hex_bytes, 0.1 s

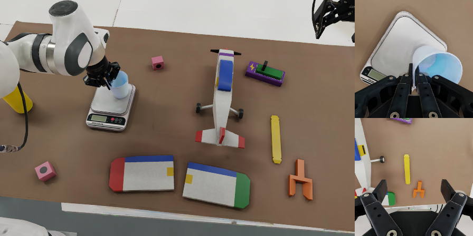R 422 483 518, 3 100 -2, 99 -3 -16, 88. L -231 756 559, 11 99 6, 87 -12 49, 5. Camera 856, 2 87 49, 100 -2 0

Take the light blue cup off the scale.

8008008008008008000007FD7FE7FF806805803FFF
